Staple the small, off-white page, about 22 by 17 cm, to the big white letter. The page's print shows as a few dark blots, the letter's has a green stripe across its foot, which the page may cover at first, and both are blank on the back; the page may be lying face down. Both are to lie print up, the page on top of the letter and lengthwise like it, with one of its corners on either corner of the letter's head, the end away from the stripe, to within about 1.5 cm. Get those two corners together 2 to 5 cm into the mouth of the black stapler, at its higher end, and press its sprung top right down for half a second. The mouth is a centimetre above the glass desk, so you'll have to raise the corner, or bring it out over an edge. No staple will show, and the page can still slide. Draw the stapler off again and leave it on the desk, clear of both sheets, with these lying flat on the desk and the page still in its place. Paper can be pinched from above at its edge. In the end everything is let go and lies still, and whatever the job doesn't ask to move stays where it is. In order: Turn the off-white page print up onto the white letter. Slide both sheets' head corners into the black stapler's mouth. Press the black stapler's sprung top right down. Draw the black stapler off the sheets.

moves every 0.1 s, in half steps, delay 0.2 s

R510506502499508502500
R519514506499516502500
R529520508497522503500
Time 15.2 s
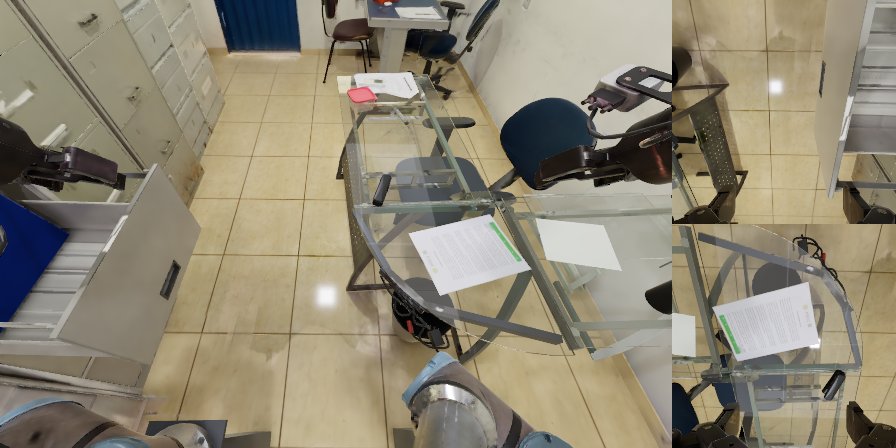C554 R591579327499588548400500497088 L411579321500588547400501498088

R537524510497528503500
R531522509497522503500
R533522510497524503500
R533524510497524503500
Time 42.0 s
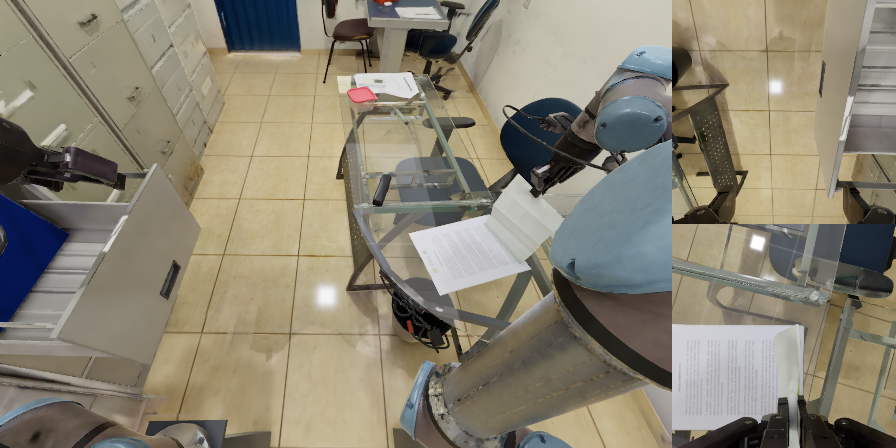C554 R630633369501600500596499528009 L411579321500588547400501498088

R469528491
R467530490
R465534489
R465536489
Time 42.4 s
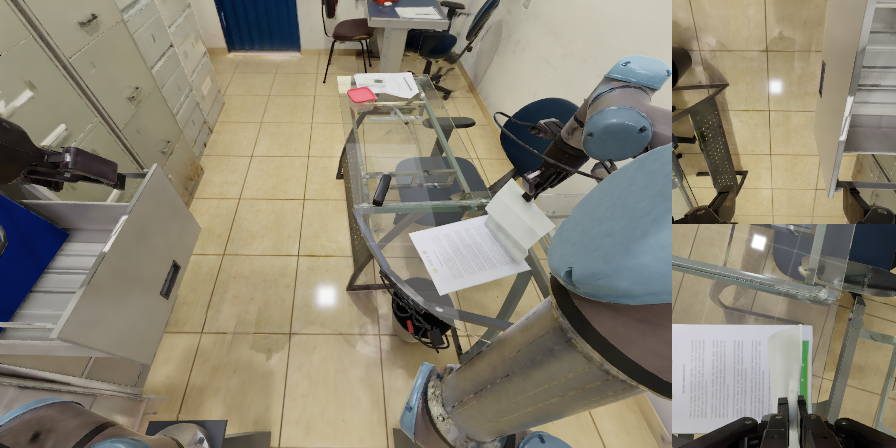C554 R627636368501600500596499528009 L411579321500588547400501498088

R465536489
R465536489
R464536488
R472528490
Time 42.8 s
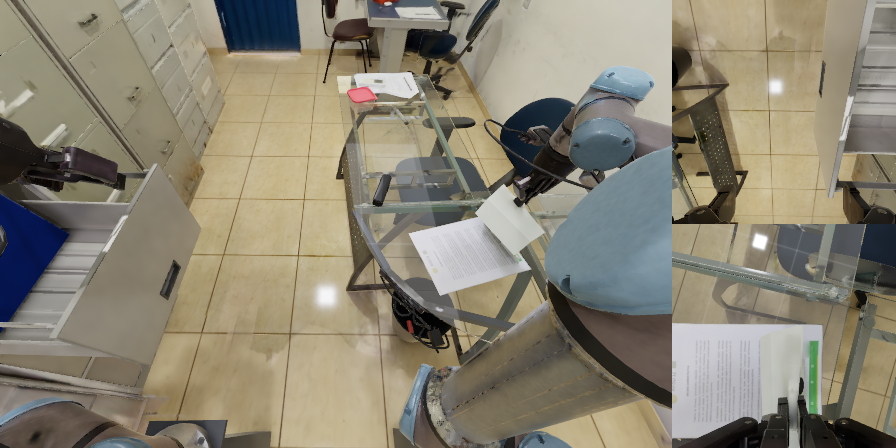C554 R622640367501600500596499528009 L411579321500588547400501498088

R472530490
R472530490
R469532491
R467534490
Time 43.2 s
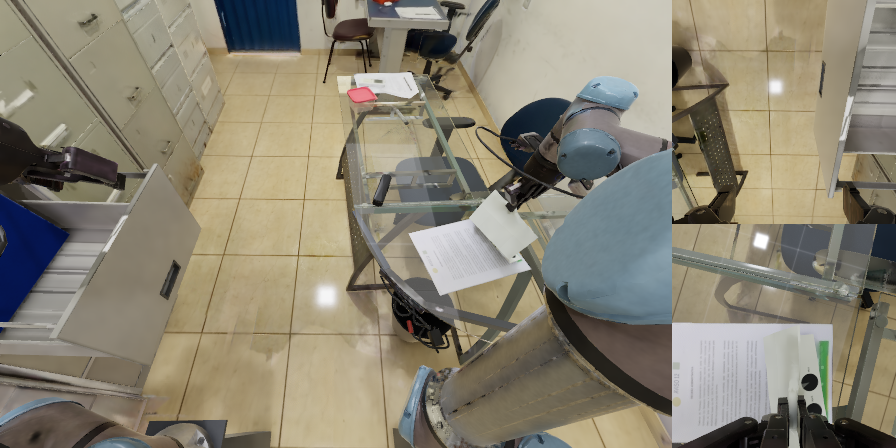C554 R619643366501600500596499528009 L411579321500588547400501498088

R465536489
R465536489
R464538488
R464538488
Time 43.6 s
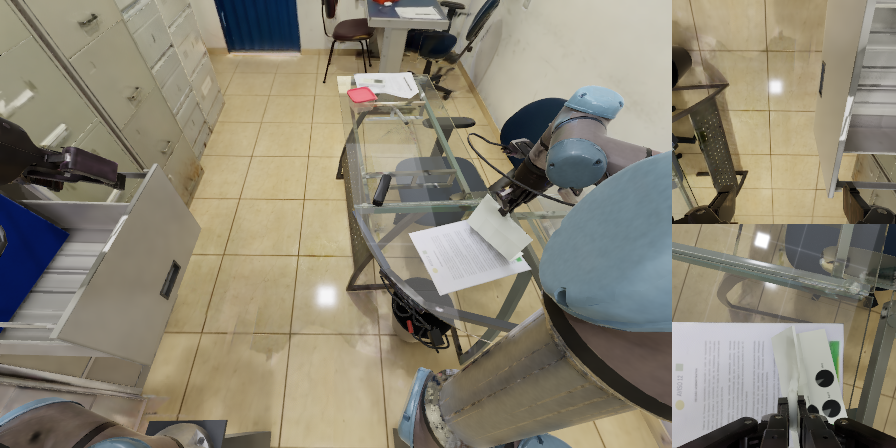C554 R616647365501600500596499528009 L411579321500588547400501498088

R472530490
R472530490
R472530490
R469532491
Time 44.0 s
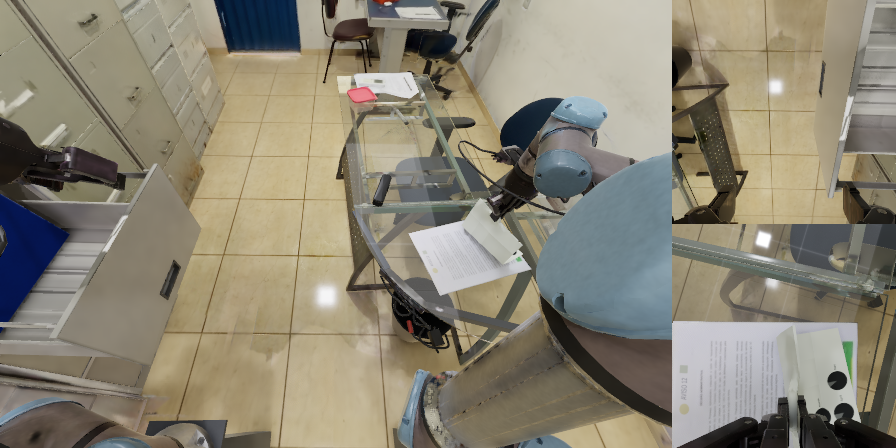C554 R612651364501600500596499528009 L411579321500588547400501498088

R467534490
R465536489
R464538488
R464540488
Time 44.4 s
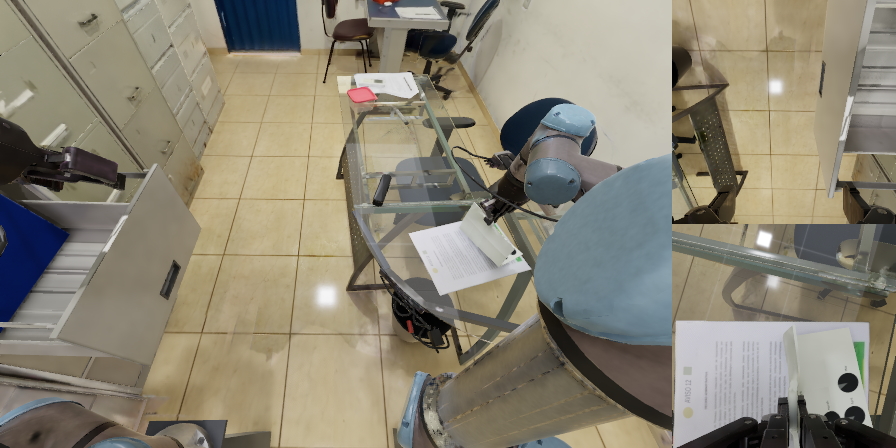C554 R608655363501600501596499528009 L411579321500588547400501498088

R464540486
R472532490
R470530489
R468528488
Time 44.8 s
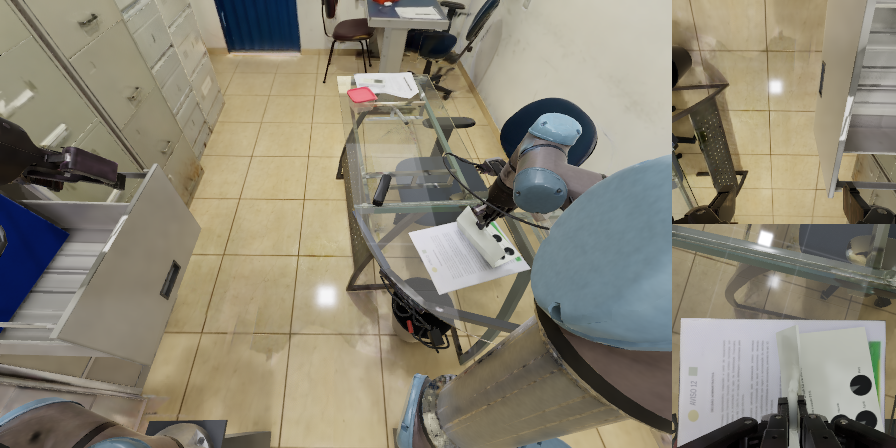C554 R604659362501600501596499528009 L411579321500588547400501498088

R462528487
R458528486
R456528485
R456528485
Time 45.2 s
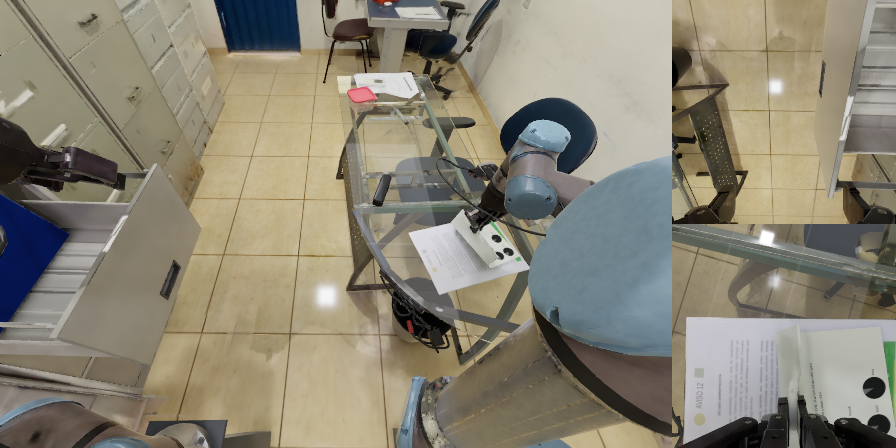C554 R600662361501600501596499528009 L411579321500588547400501498088

R456528485
R456526485
R456526485
R456526485
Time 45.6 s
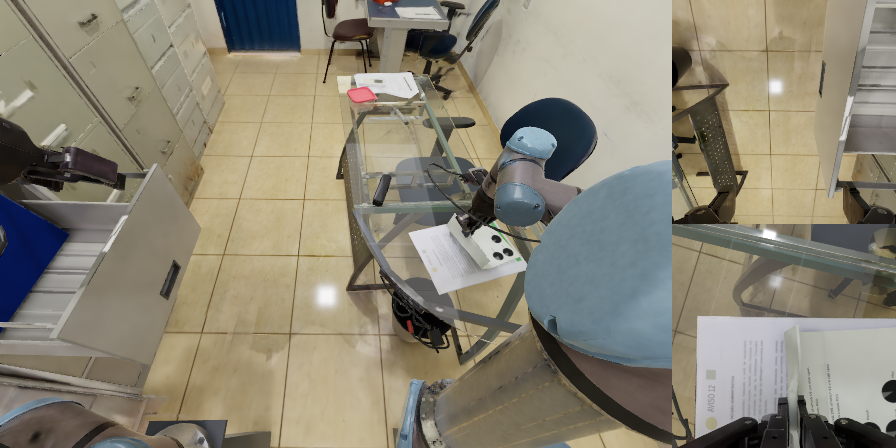C554 R596664359501600501596499528009 L411579321500588547400501498088

R456526485
R456526485
R456528485
R456528485
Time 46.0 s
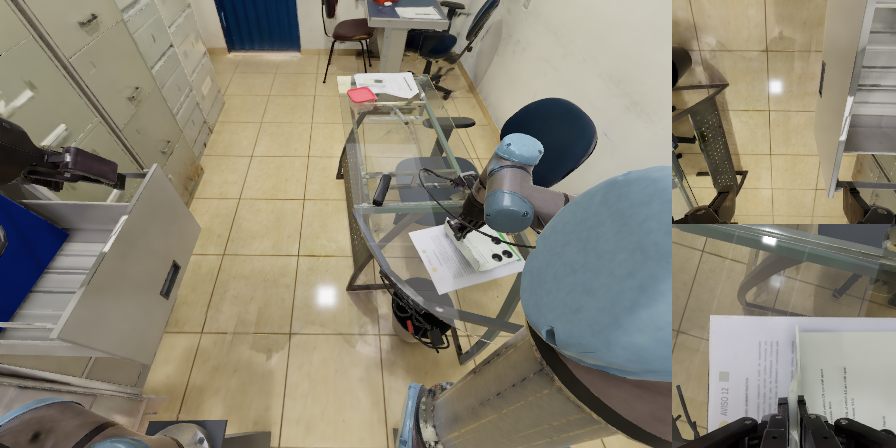C554 R591667358501600501596499528009 L411579321500588547400501498088

R456528485
R456528485
R466522487
R468524488
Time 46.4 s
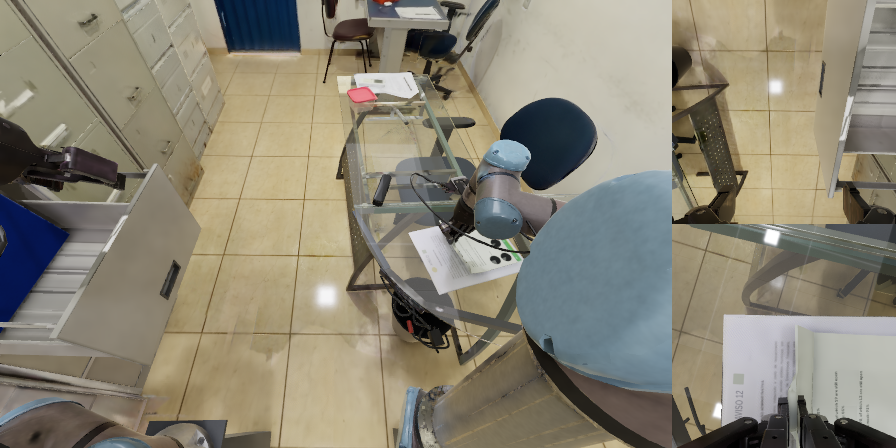C554 R585670356501600501596499528009 L411579321500588547400501498088

R473524488
R473524488
R473524488
R474524489
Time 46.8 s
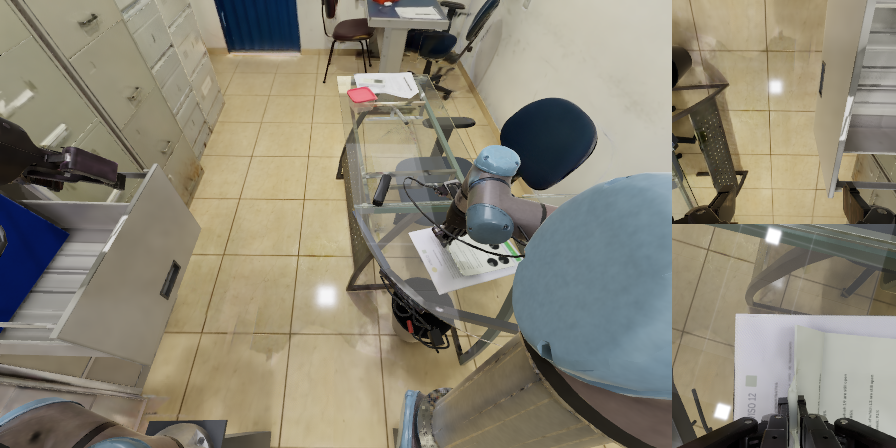C554 R582672355501600501596499528009 L411579321500588547400501498088

R476522489
R478520490
R480518491
R482518492
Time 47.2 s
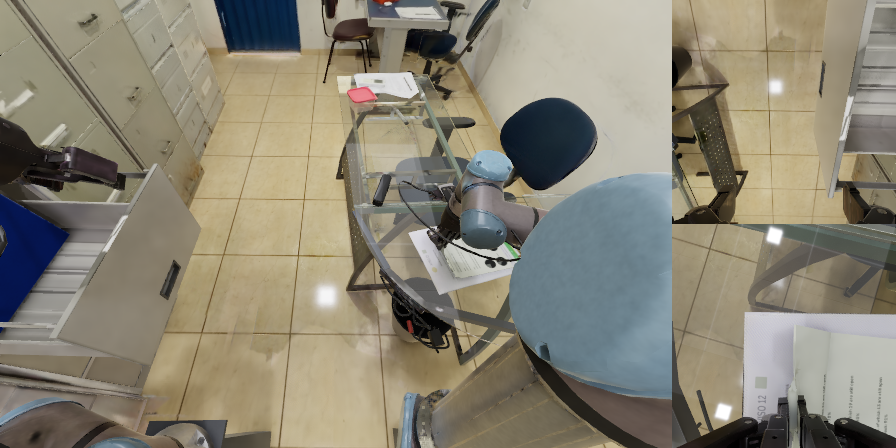C554 R579674354501600501596499528009 L411579321500588547400501498088

R484516493
R485516494
R485514494
R487514494
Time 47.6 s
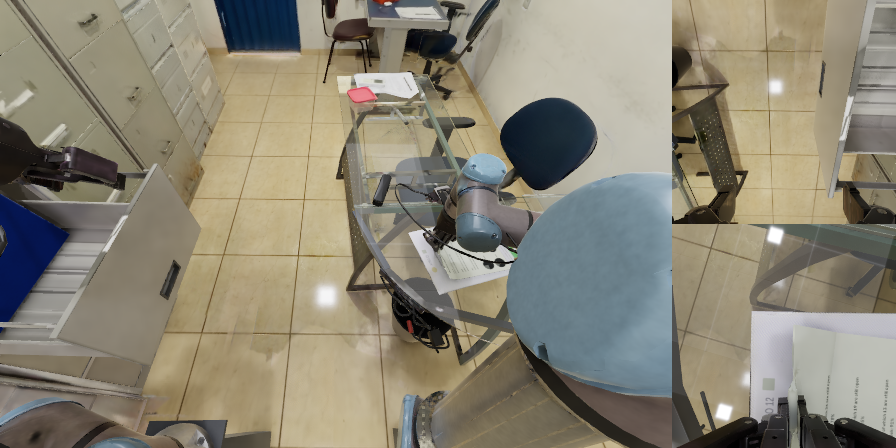C554 R578676354501600501596499528009 L411579321500588547400501498088

R487512494
R490512493
R492510494
R492510494
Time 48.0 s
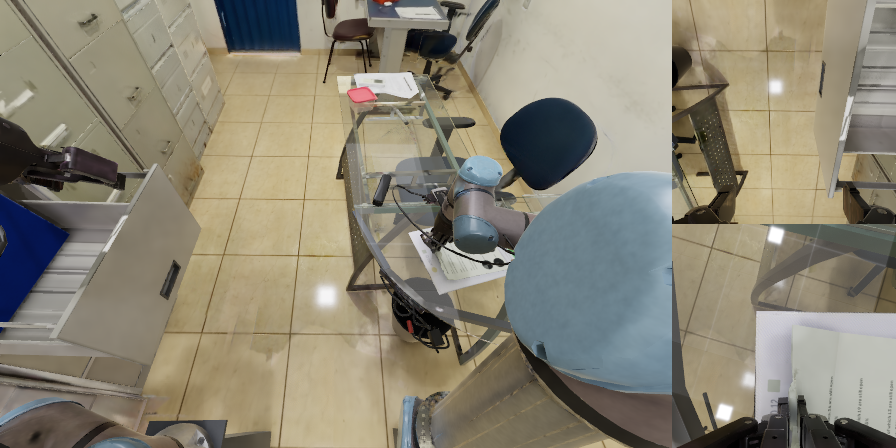C554 R576677354501600501596499528009 L411579321500588547400501498088

R492510494
R492510494
R492510494
R492510494
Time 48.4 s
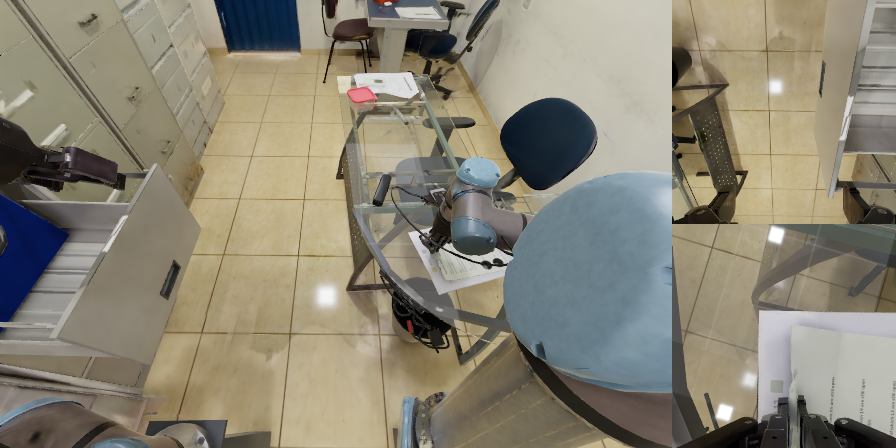C554 R575677353501600501596499528009 L411579321500588547400501498088

R492510494
R492510494
R492510494
R492510494
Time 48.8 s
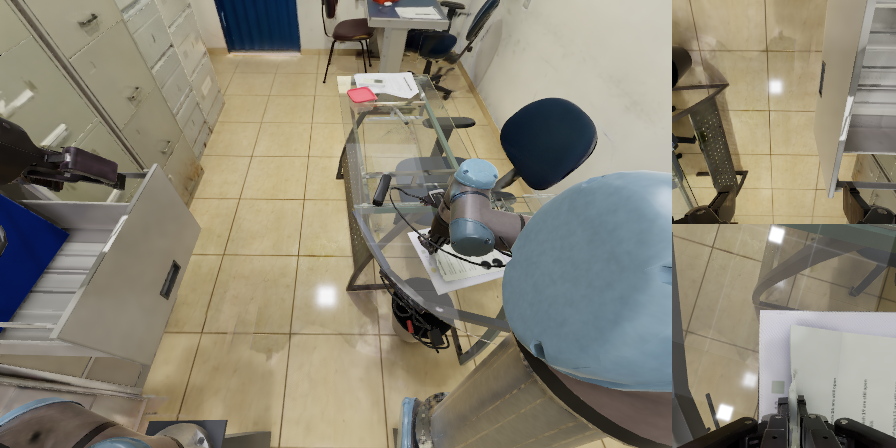C554 R575678353501600501596499528009 L411579321500588547400501498088

R493508495
R495506496
R497506497
R497504497
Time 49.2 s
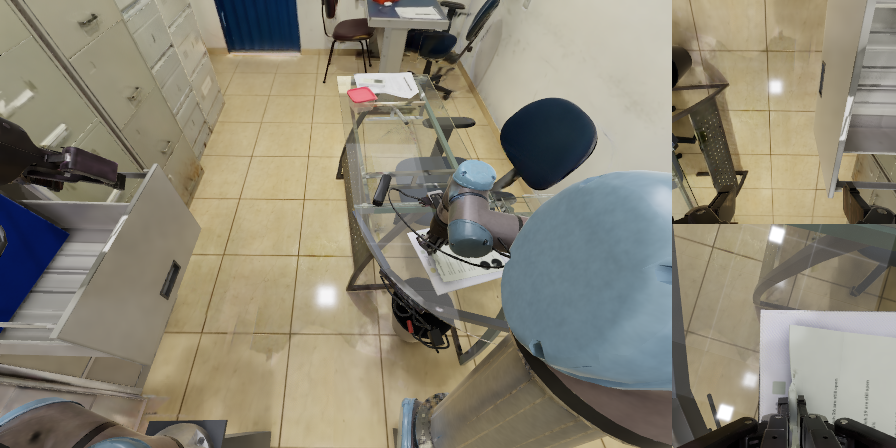C554 R574679353501600501596499528009 L411579321500588547400501498088

R497504497
R499504497
hold
hold
hold
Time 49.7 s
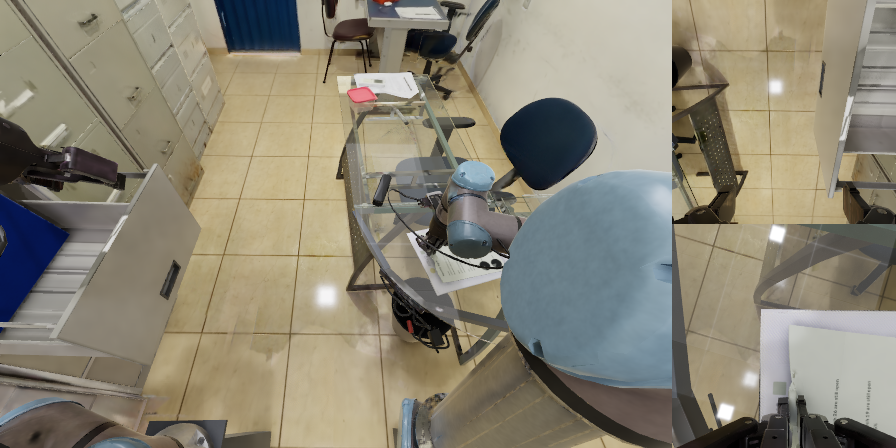C554 R574679352501600500596499528009 L411579321500588547400501498088

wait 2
R494498504
R487498505
R482498507
R479496508
R479496508
R480496506
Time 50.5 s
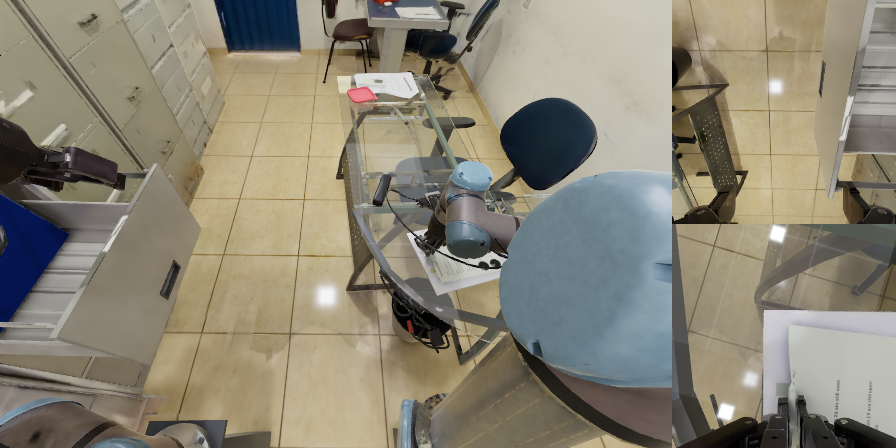C554 R572679353501600500596499528009 L411579321500588547400501498088

R482498507500498500492
R482498505
R485498504
R487498505
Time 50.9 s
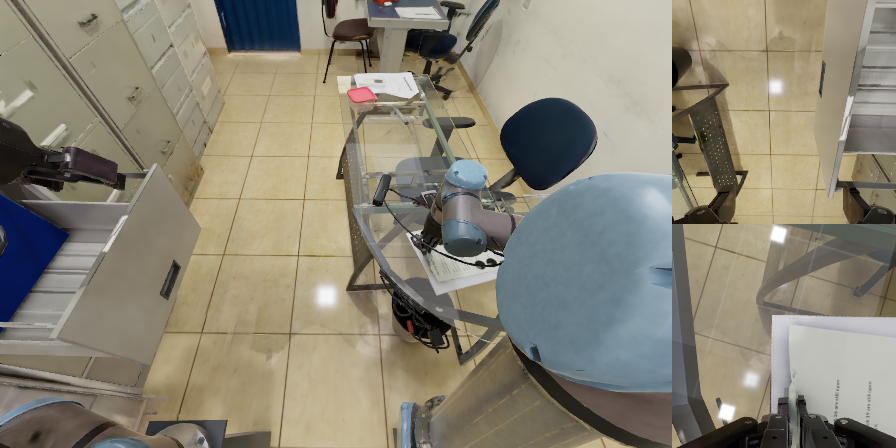C554 R570679353501600500596499529009 L411579321500588547400501498088

R489500504
R492502503
R492504503
R494506504
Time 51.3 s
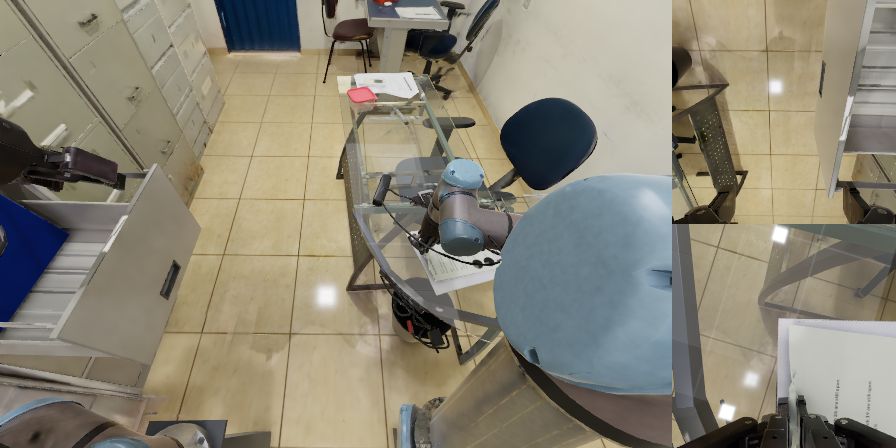C554 R568679354501600500596499529009 L411579321500588547400501498088

R494506504
R496506505
R497506503
R497506503
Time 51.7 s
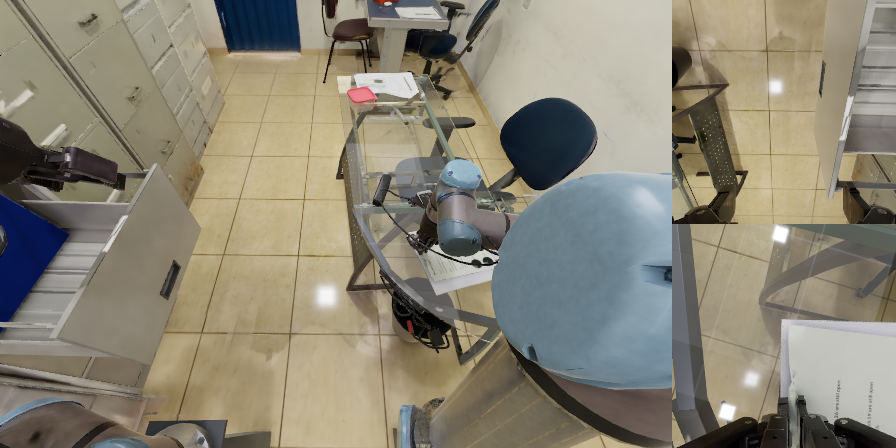C554 R568680354501600500596500529009 L411579321500588547400501498088

R497506503
R495506502
R495506502
R495508502
